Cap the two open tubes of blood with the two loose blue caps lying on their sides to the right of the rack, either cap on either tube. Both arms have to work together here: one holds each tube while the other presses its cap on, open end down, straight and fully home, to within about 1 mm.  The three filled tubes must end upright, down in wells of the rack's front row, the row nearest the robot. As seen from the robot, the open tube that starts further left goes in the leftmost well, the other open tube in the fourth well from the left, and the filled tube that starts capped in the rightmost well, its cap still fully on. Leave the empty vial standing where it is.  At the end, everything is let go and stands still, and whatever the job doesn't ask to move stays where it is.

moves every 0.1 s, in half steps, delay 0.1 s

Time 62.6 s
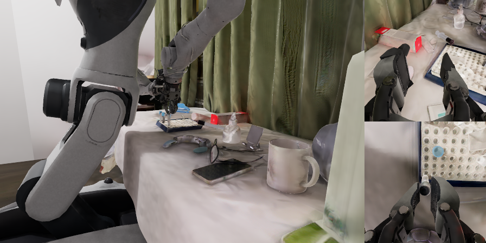C511 R487542504486593533592500538014e535444427 L493521570575499434434498425037e399463587

R506498506
R506498506
R506498506
R504498504
R502498504
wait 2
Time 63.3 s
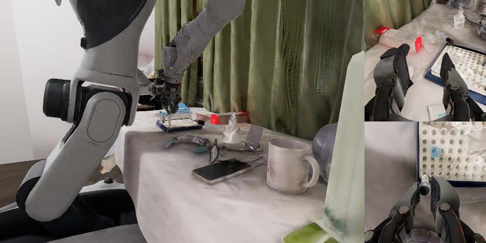C511 R487542504487593534592499538014e535444427 L493521570575499434434498425037e399463587

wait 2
R496502496502500500490
R492504495504500500490
R489504491
R491504491
R496504494
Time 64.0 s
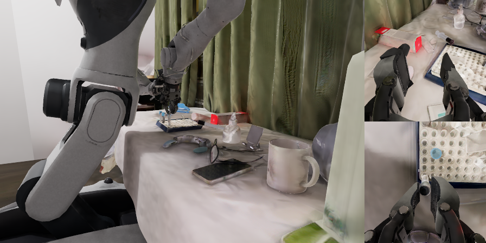C511 R487542504487593536592498538014e534444426 L493521570575499434434498425037e399463587

R496508494
R496512494
R498514496
R498514496
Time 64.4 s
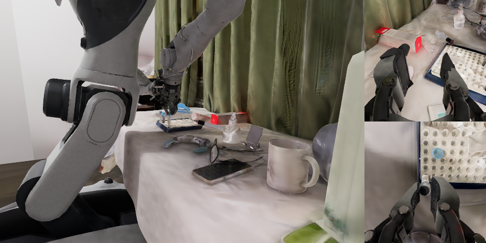C511 R486543504487592536592498538014e534445426 L493521570575499434434498425037e399463587

R498514496
R498516494
R496512496
R496514494
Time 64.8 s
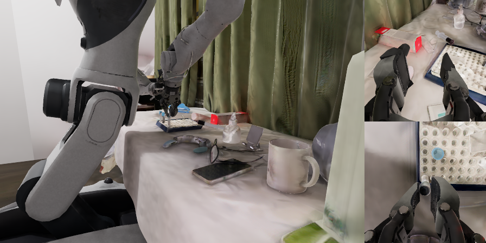C511 R486545504487592536592498538014e534446427 L493521570575499434434498425037e399463587

R496516494
R496512494
R496510494
R497512492
